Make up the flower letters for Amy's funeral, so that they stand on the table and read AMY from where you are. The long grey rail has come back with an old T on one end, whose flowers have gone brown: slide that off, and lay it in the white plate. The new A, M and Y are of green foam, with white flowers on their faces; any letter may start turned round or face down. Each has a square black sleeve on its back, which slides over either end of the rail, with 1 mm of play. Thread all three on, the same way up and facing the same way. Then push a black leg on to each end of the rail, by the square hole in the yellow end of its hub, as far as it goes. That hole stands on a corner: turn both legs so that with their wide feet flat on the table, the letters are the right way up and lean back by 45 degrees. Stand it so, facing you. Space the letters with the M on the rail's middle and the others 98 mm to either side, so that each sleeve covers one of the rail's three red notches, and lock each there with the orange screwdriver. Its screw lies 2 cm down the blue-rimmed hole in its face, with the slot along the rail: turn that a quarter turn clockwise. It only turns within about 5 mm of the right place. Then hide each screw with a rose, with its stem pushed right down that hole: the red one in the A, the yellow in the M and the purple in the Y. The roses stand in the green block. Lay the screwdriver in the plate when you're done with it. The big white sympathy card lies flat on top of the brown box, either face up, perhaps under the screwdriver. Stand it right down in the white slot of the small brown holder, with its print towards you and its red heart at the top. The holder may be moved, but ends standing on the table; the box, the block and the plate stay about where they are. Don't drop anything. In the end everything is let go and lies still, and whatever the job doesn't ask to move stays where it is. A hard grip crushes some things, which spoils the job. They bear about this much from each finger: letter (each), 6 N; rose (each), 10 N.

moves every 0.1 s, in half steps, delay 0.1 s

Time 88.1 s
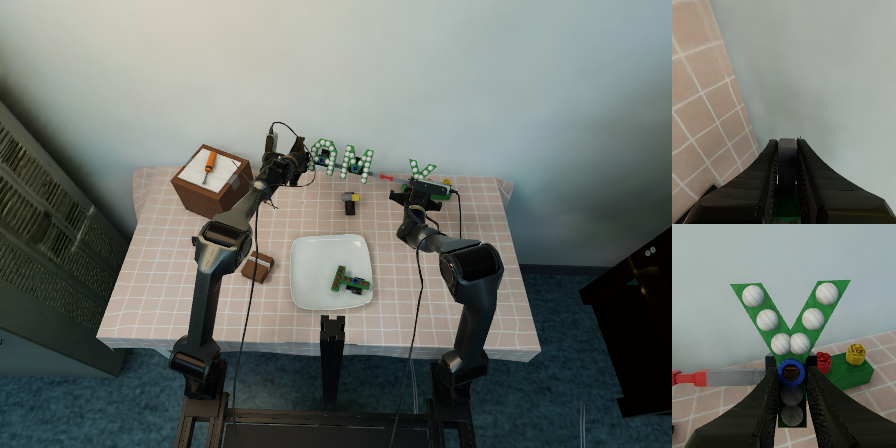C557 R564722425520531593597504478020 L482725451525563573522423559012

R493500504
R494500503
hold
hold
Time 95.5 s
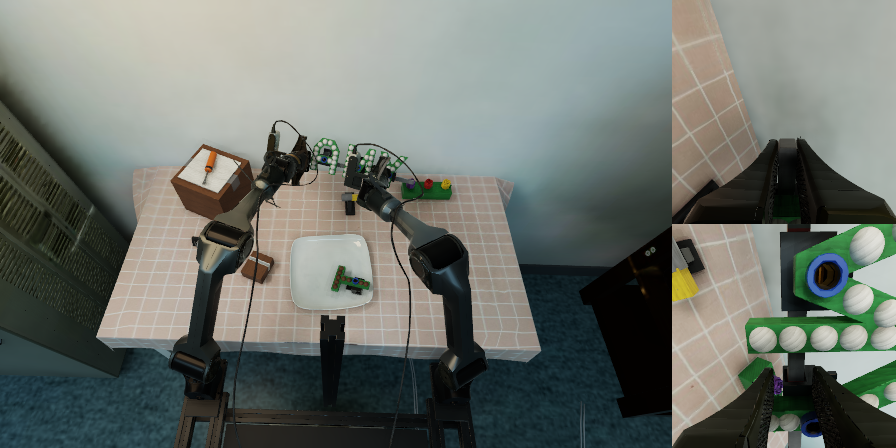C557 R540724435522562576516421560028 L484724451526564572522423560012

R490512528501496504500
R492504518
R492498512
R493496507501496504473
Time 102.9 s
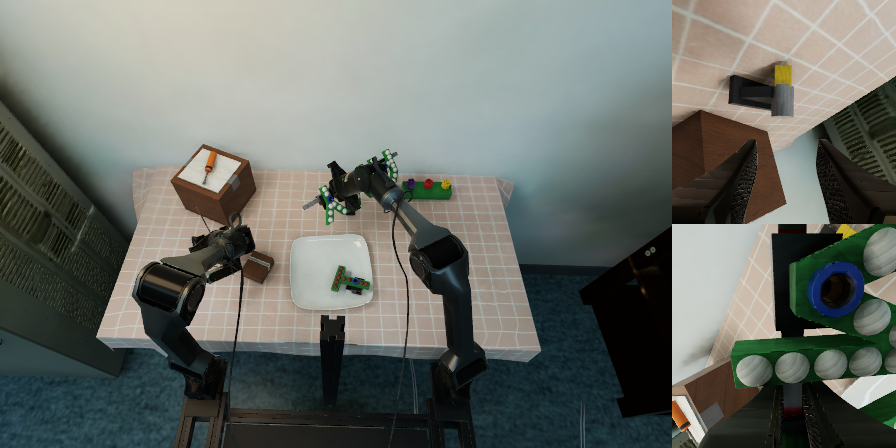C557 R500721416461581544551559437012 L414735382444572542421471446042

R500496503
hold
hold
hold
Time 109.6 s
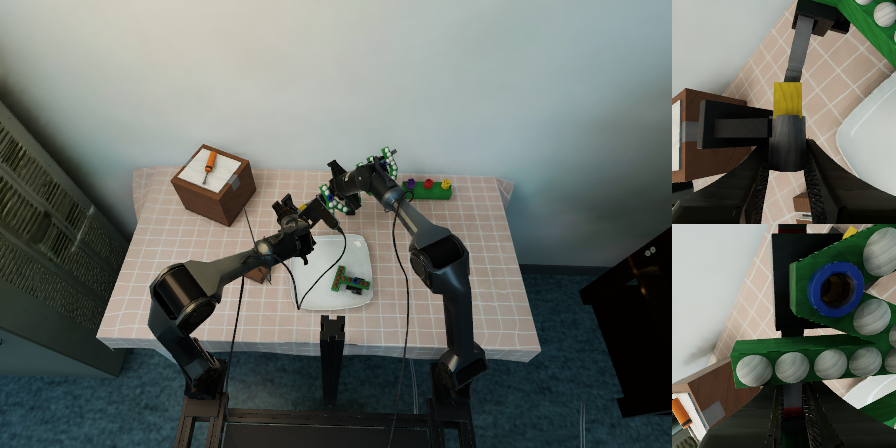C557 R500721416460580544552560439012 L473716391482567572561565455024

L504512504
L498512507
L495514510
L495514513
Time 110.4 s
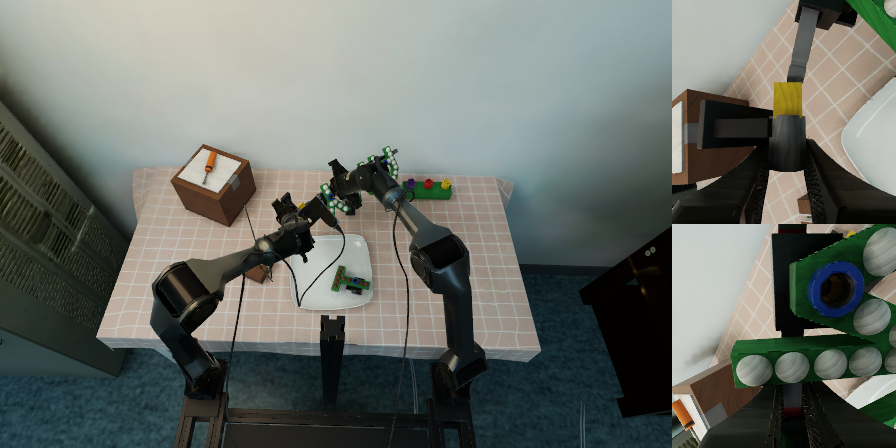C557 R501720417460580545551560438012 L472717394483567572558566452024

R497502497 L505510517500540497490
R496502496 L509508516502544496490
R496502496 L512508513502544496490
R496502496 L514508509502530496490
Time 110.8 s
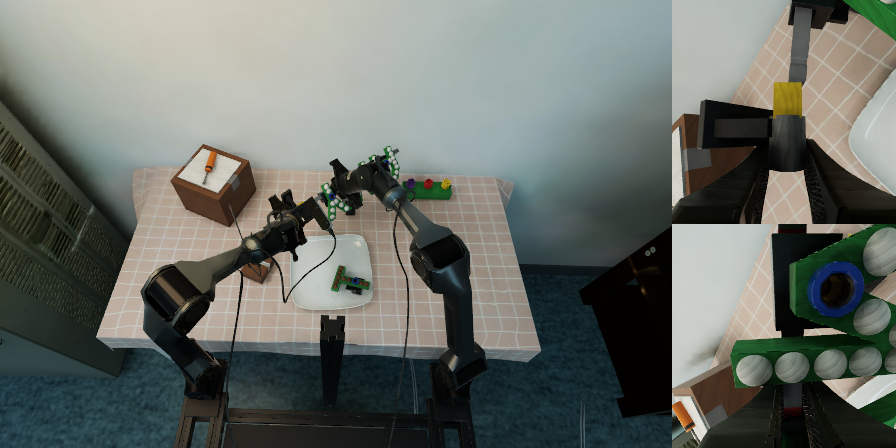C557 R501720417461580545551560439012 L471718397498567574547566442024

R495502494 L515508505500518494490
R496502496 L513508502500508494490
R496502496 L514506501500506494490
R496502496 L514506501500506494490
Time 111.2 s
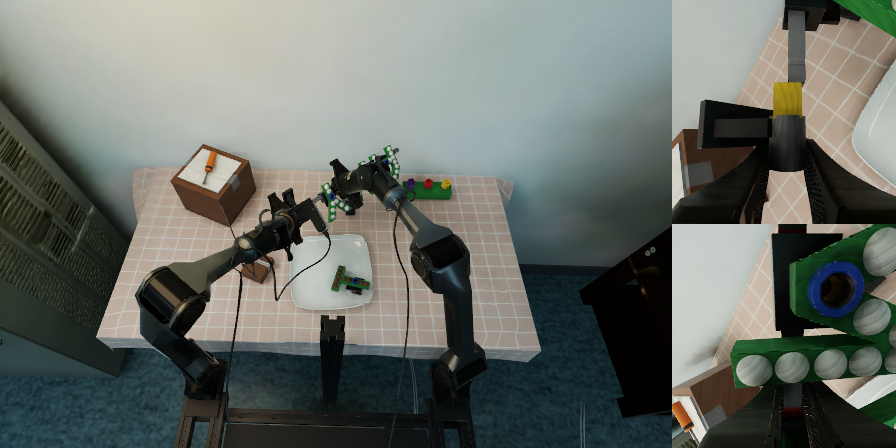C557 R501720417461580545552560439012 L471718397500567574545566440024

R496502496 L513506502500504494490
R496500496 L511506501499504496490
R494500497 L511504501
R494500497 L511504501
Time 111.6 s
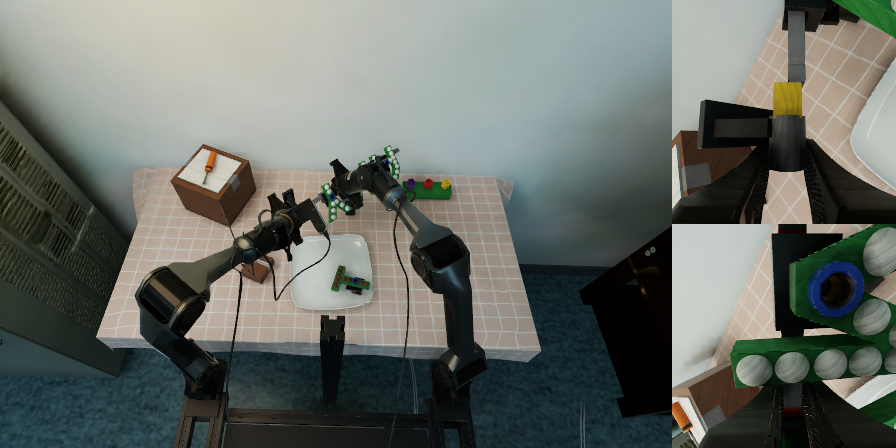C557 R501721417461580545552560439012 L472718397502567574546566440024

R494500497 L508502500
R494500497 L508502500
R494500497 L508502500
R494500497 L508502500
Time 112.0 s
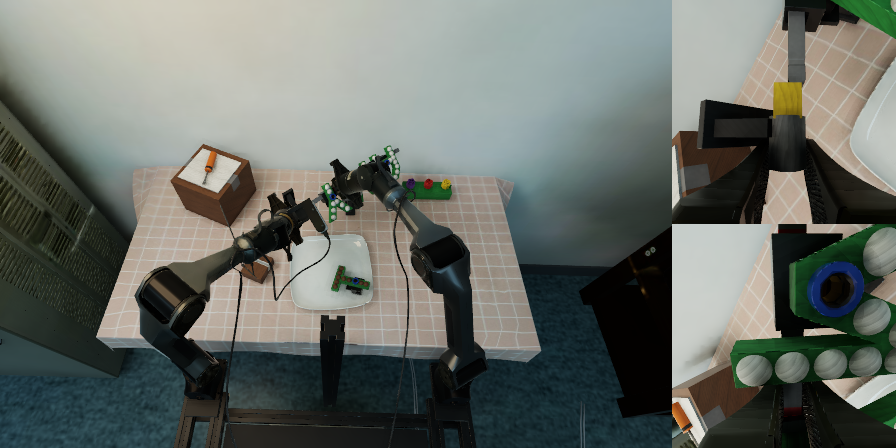C557 R502721417461580545552559439012 L472718397502567574546565440024

R494500497 L506502500
R494498497 L506500500
R494498497 L506500500
R494498497 L506500500
R496498498 L506498500
R496498498 L504498502
R496498498 L504498502
R496498498 L504498502
R496496498 L504498502
R496498498 L504498502
R496498498 L504498502
R496498498 L496498493
R496496498 L487498485
R496496498 L478500479
R496496501 L471498475
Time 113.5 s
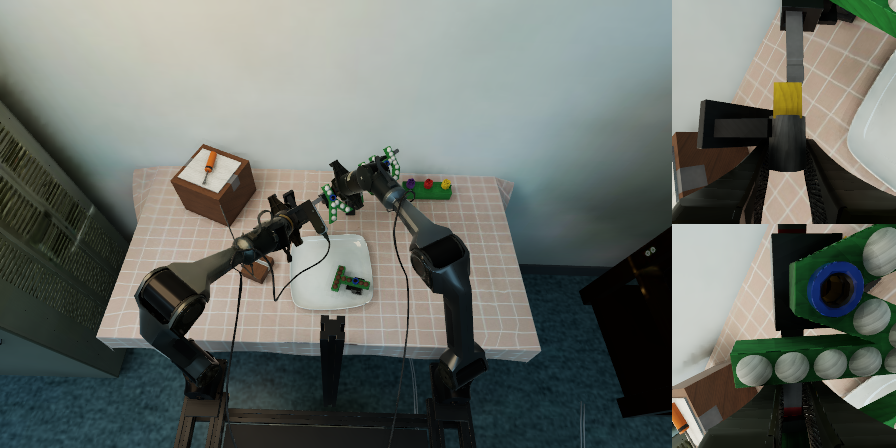C557 R501721416461581544553559439012 L471720396503568574545565439024

R503496506 L477494483
R514496512 L475494490
R525494521504506496490 L478496493
R525496521504506496490 L478496493
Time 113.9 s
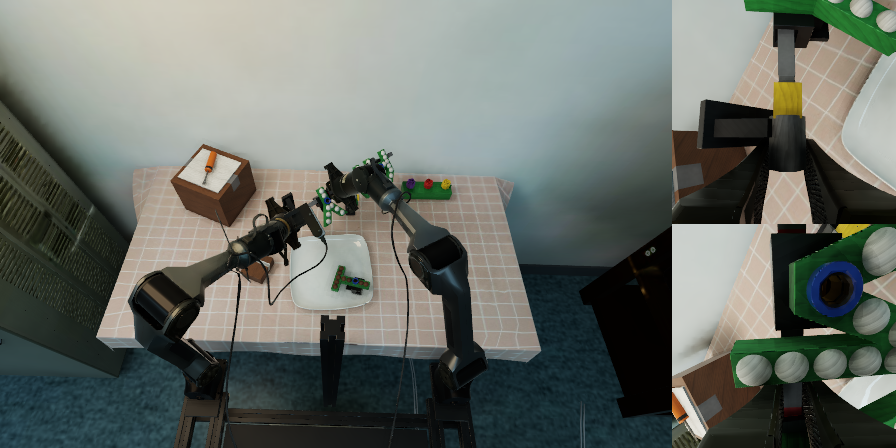C557 R497721414459581542553558438012 L471719394506567574546564438024

R522496518503504497490 L478496493
R518498516 L476498492501494504490
R516498515 L478498493500494503490
R516500515 L479500495498496504490
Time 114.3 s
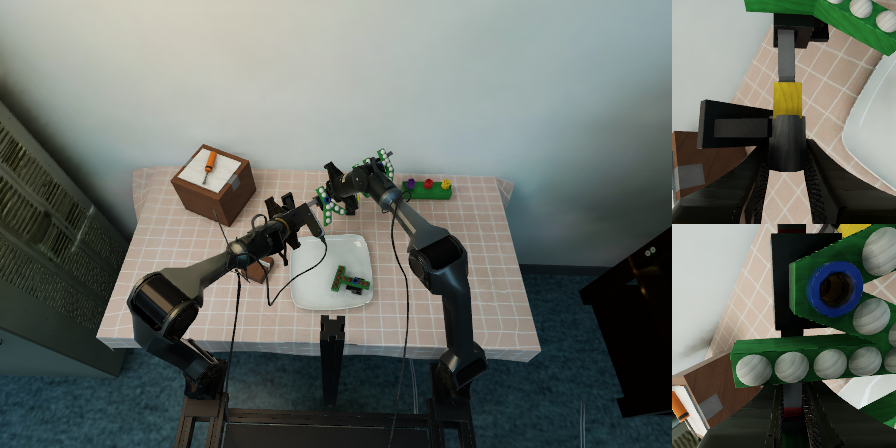C557 R497720414459581542553559438012 L471718394506566575546565439024

R518502514 L483502496498496504490
R511504509 L487504498
R501508499 L489504499
R492510491 L493500501
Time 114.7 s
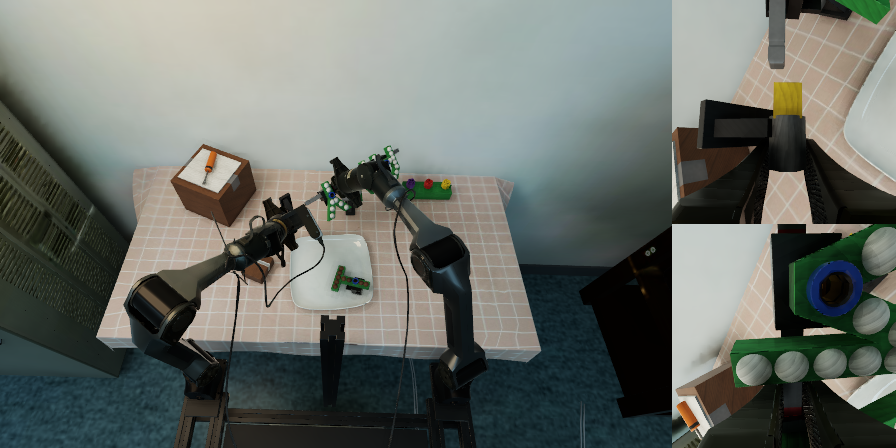C557 R501719418460580546550560438012 L469719393505567574545565439024

R489510488 L496500501
R491510490
R492508491
R496508493
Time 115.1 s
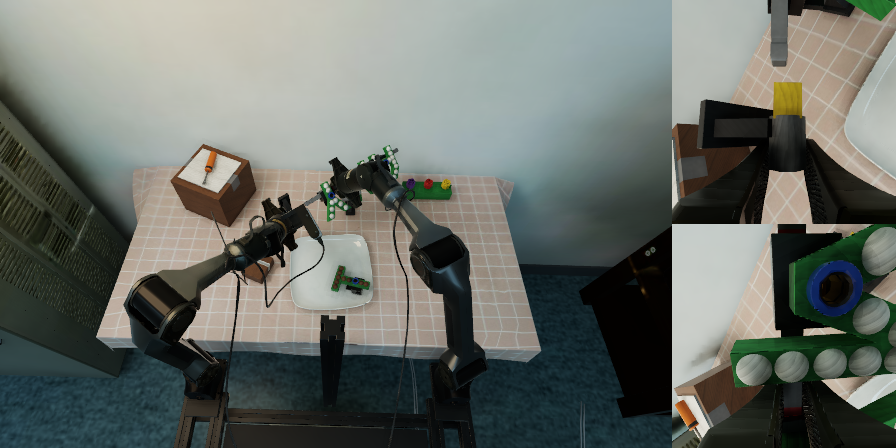C557 R500720417460580545551560438012 L469719393504567574546565439024

R500506494
R502504496
R502504496
R502504496
R500504497
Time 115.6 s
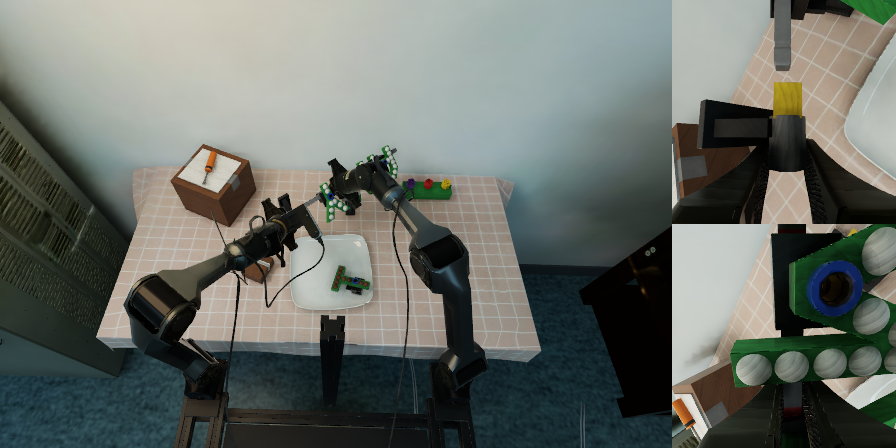C557 R500720417460580544552560438012 L469719393504567574546565439024

hold
hold
hold
L507496496499484501490
L515492492496466501490
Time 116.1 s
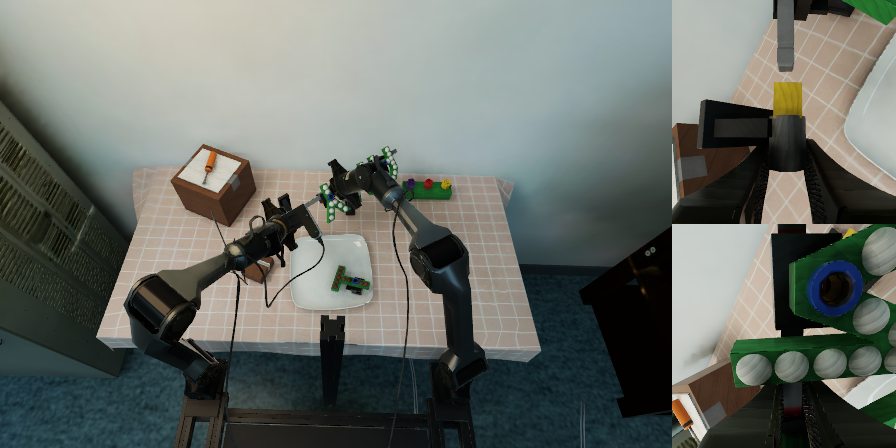C557 R500720416460581544552559438012 L470718393501567574549564441024

L520492487496452504490
L520496487494448505490
L515500492497464506490
L508502500498482504490
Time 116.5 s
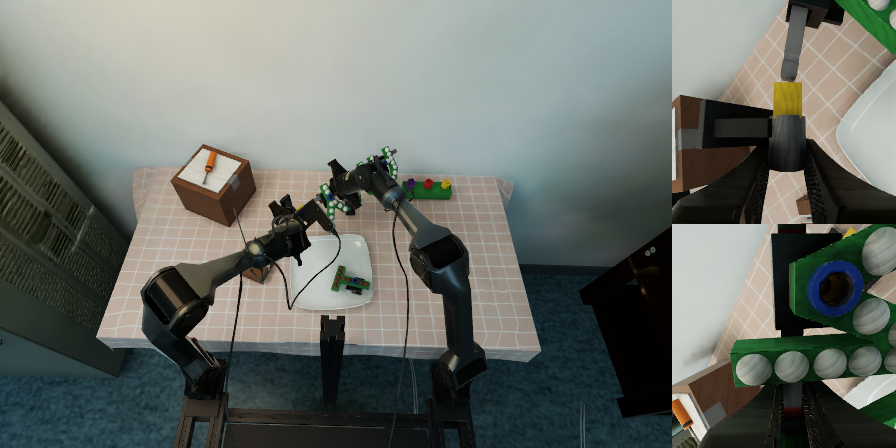C557 R500720416460581544552559438012 L472717390482569571561564453024

L511504506498494504490
L516504512
L518504511
L514504509
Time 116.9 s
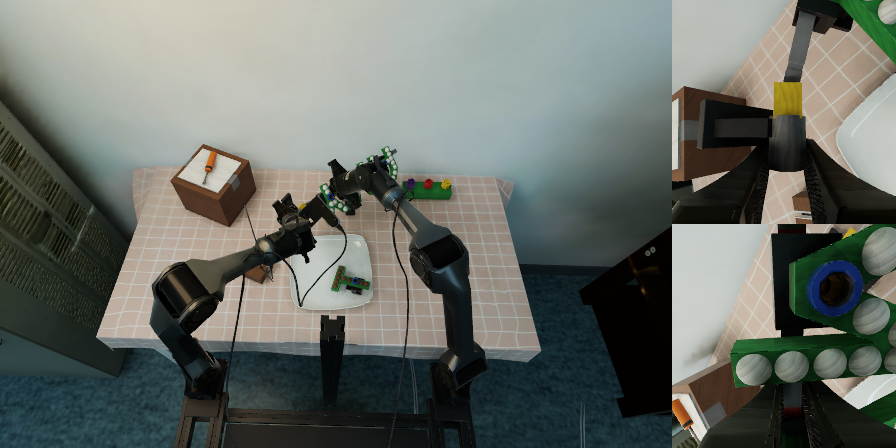C557 R500720416460581544552559438012 L473717392480569570562564454024

L512502508
L510502508
L505504512
L501504516
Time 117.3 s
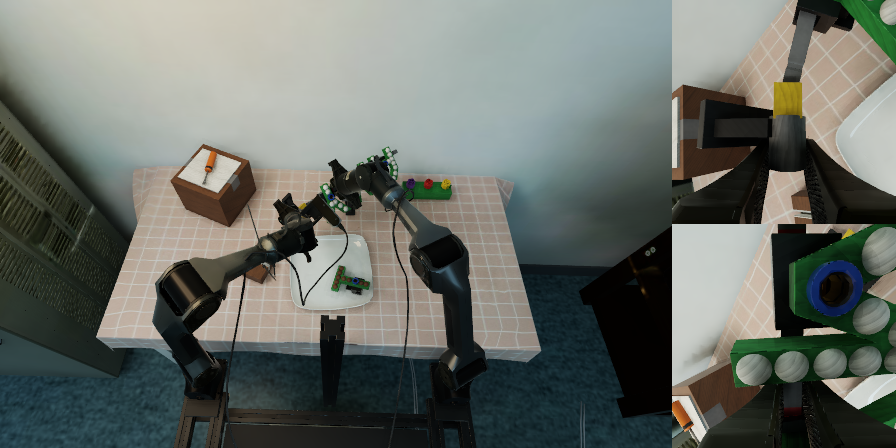C557 R500721417461581544551559438012 L473717392479569569562564455024

L499504517
L499504520
L500502521501512499490
L502500523503518497490
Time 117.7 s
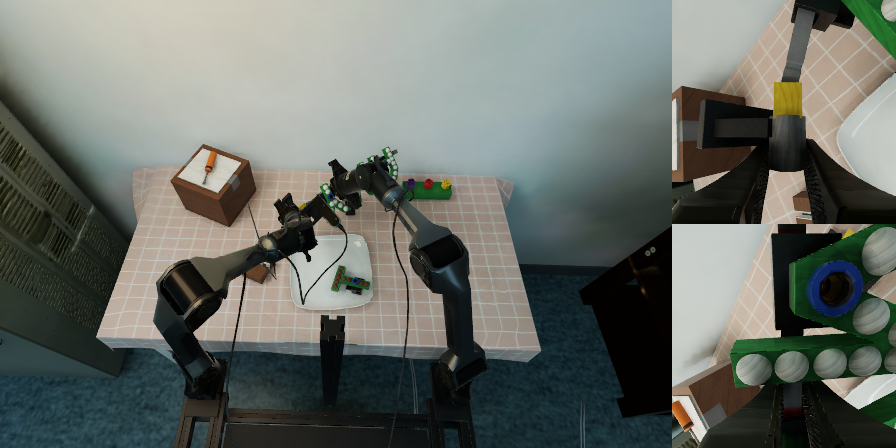C557 R500721417461580544551559438012 L473718393481569569560564452024

L503500524506530497490
L502500523506538497490
L499498520506542497490
L499498517507542499490
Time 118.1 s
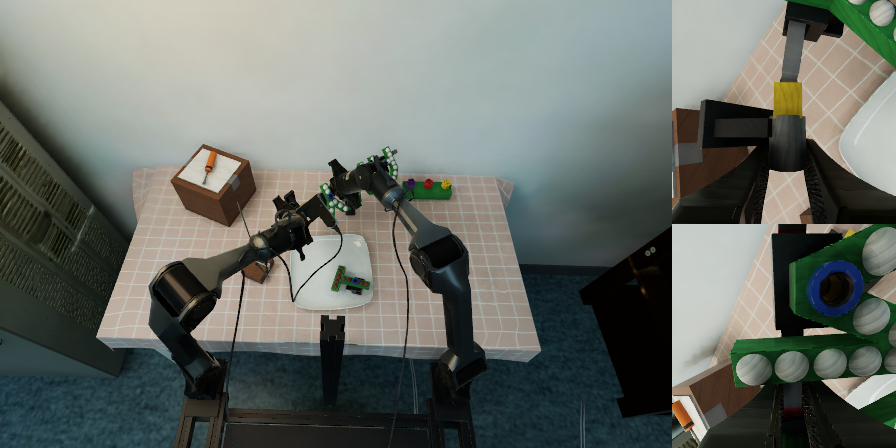C557 R500721417461580544551559438012 L474718396496569573551564443024

L502498511506528497490
L504496507504516499490
L504496504501508499490
L504496504
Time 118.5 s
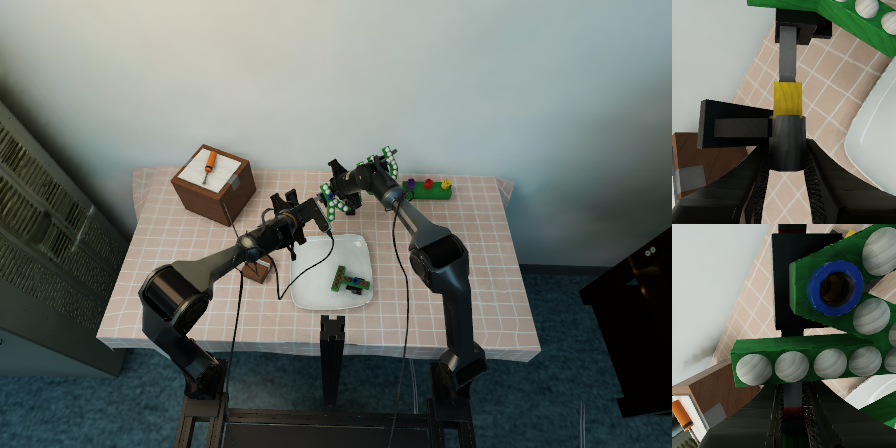C557 R500721417461581544552559438012 L474719397502568573547564439024

L504496504
L503496506
L504496504
L504496504
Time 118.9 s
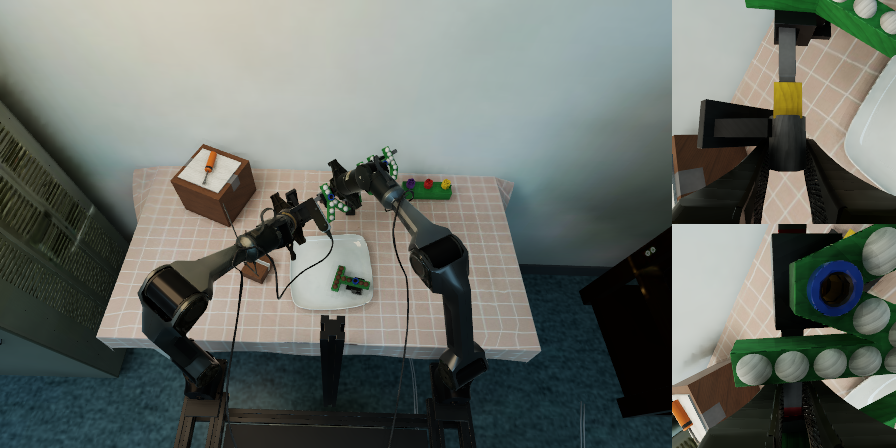C557 R500721416460581544552559438012 L474719397503568573546564438024

L503496503
hold
hold
R499500499 L506496503503498497490
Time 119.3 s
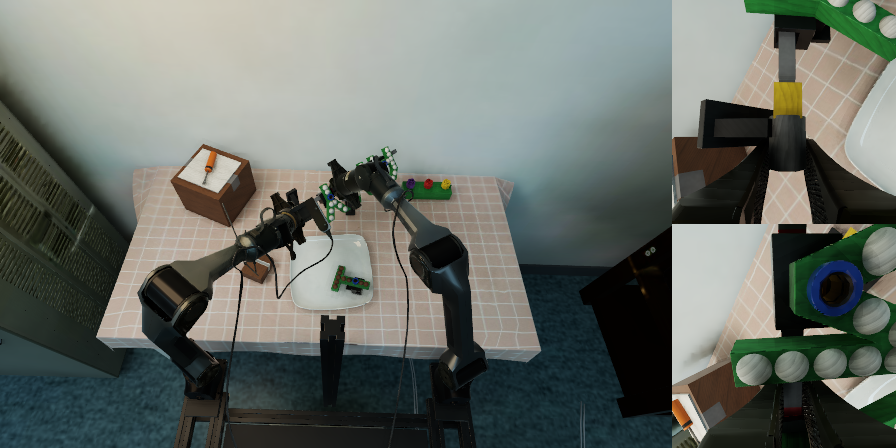C557 R500721416460581544552559438012 L474719397503568573546564438024

R496500496 L510494505
R493500493 L515494508506502495490
R492502491500498500490 L519494509507506493490
R492504491 L524496508507502493490
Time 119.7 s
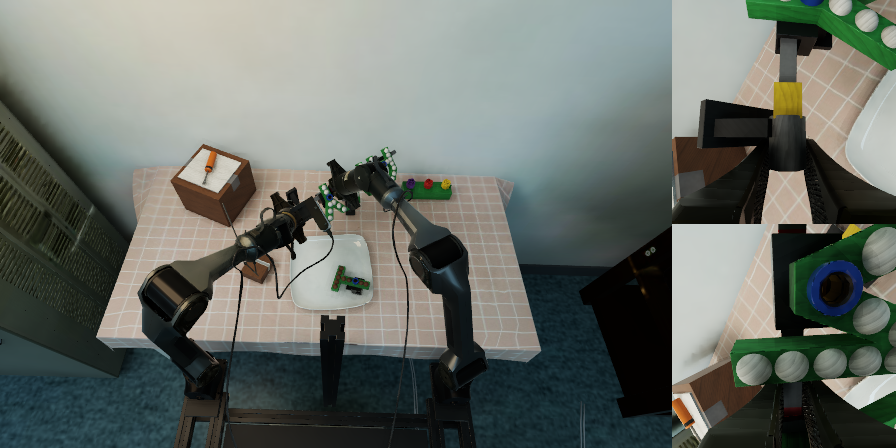C557 R499720416460580544551560438012 L475718398505566575548564440024

R492508491497496500490 L525498507507496493490
R491510490 L524496505501494499490
R488512487 L522494504496494504490
R485512484 L515490505494502508490
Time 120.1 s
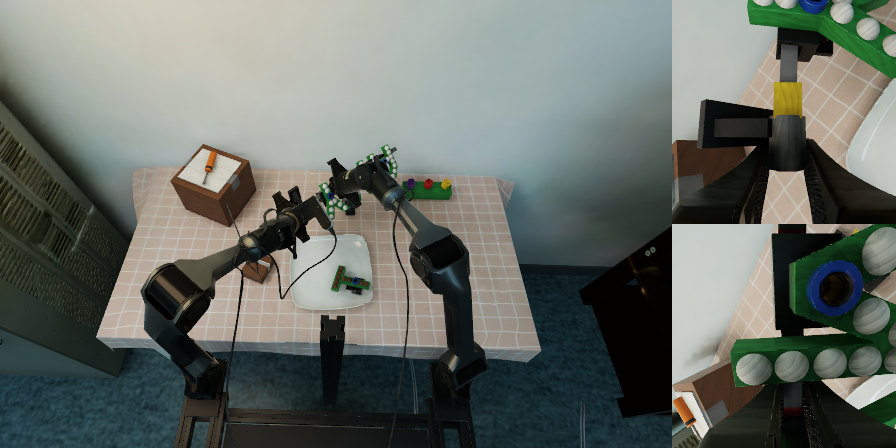C557 R500719417460580545552560440012 L476718399503566575550564442024

R484512482494498500490 L513490505494508508490
R482512484494496500490 L511492506500514503490
R482510484 L514494506503516497490
R482510484 L515496505506510492490
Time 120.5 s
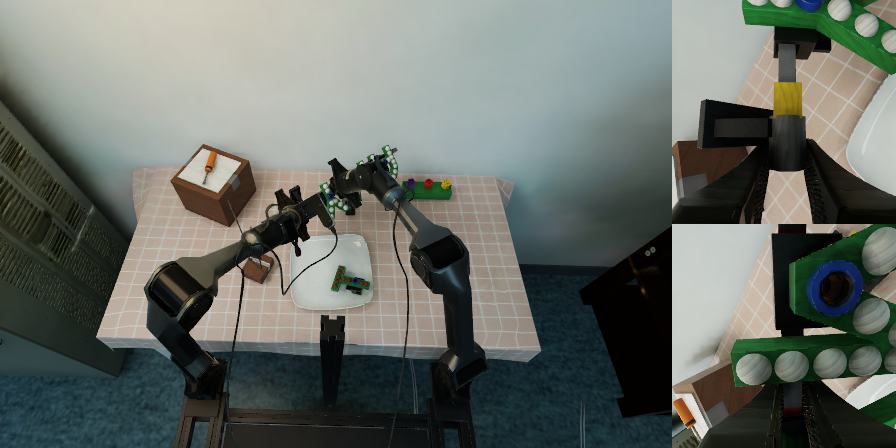C557 R500719417460580545551560439012 L476717399503568573545564438024

R484510485 L515498502509506489490
R491508490497498500490 L513500499506500492490
R497504497 L510498499503498497490
R504502502500500500490 L506498500501498501490
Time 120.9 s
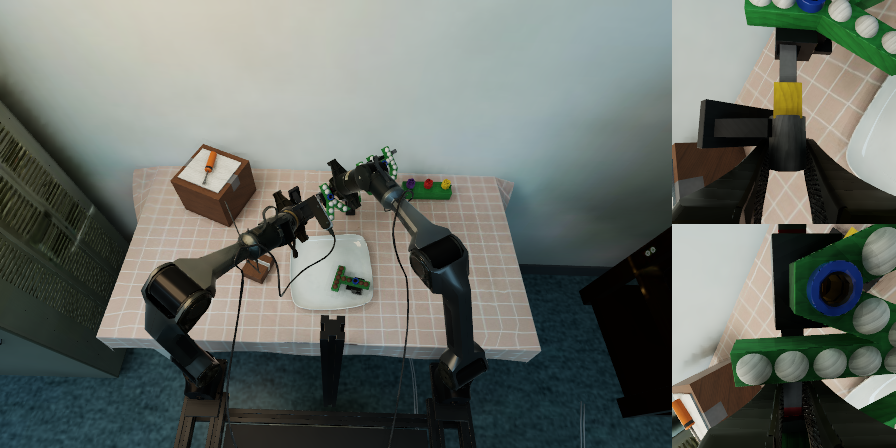C557 R500720416460580544551560438012 L476718399504567574547564439024

R510500505501502499490 L501500501500496503490
R510500505
R510500505
R510500505 L504498504
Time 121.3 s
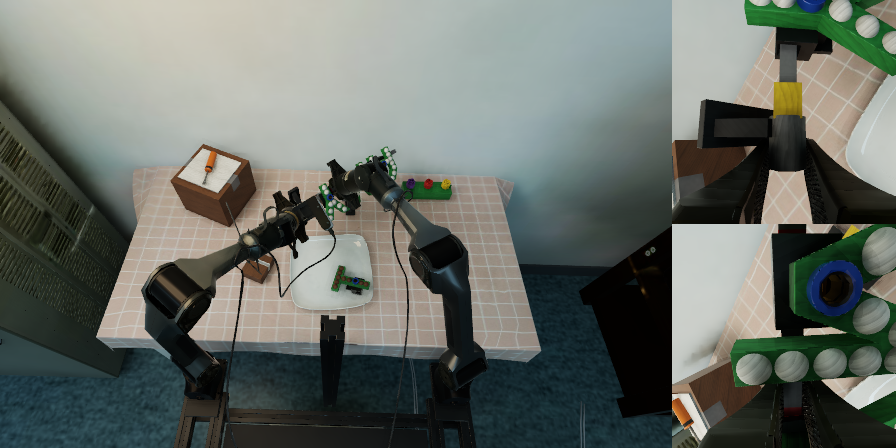C557 R499720416460580544552559438012 L475718399503567574547564439024

R511500506 L504498504
R511500506 L504498504
R508498506 L506498503
R507498505 L503498503
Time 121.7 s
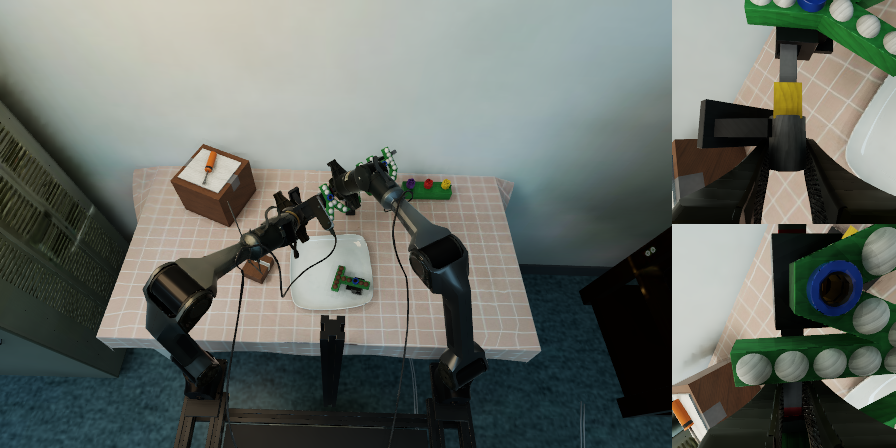C557 R500721416461580544551559438012 L476719399502567574547564440024

R506498503
R503498503
R503498503
R503498503
R503498503
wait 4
L500498500501500499516
L500498500501500499516
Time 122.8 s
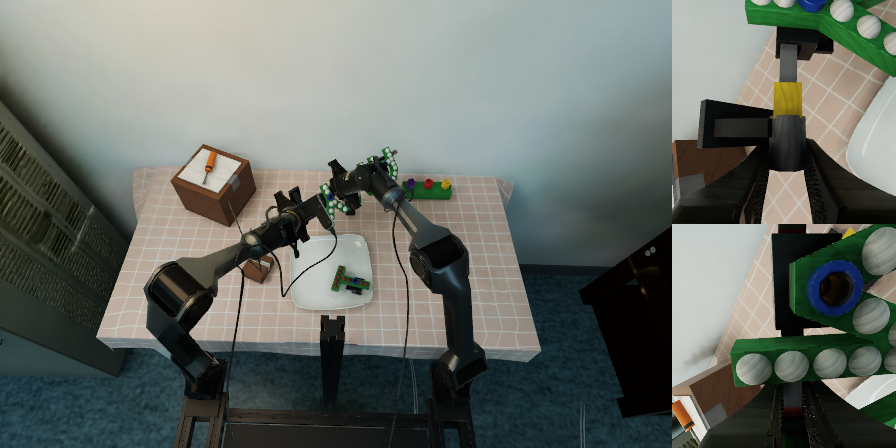C557 R500721416461581544551559438012 L476718399502567574547565440032

L500500500500500500512
L499504496
L499504496
L499504496
L499504496
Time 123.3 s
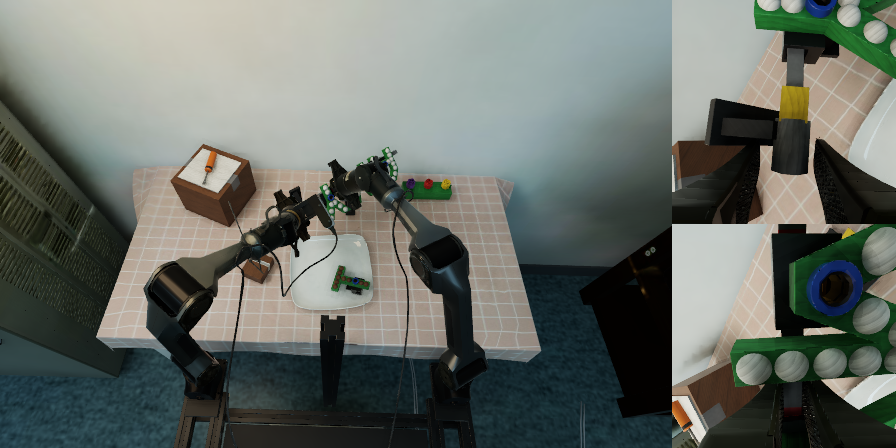C557 R500721416461581544551559438012 L476718400502566575548565441038

L500504497
L498488480
L496474466
L492458447
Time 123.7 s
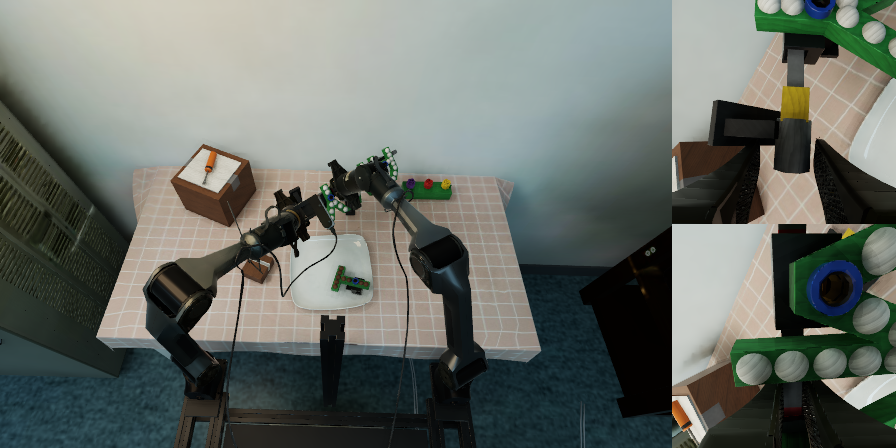C557 R500721416461581544552559438012 L477715399504565576547565441038

L487456433
R504498504 L502444460500504506500
R504498504 L523436493504512507500
R519494497500496497490 L544430536511520509500
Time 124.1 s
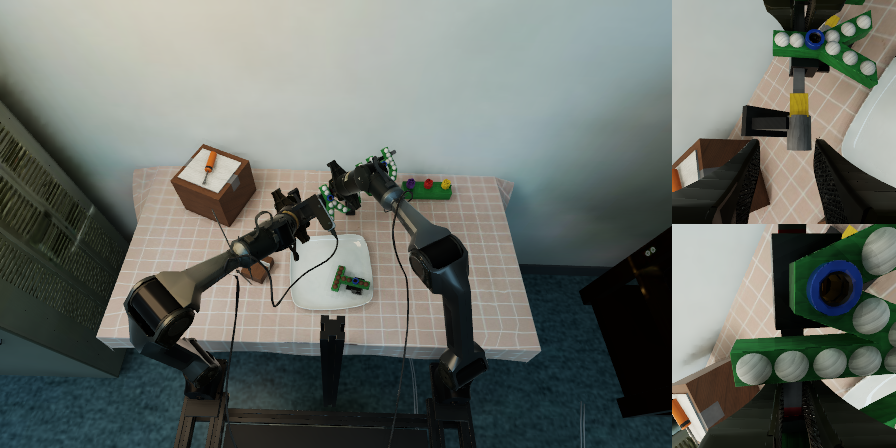C557 R500721416461581544552559438012 L479703393507563577545567441038

R532490487500490494490 L552432560515522511500
R555494471501478486490 L543458561512518513500
R574496462500468479490 L531476555508514512500
R589504449500456473490 L514496533504506507500
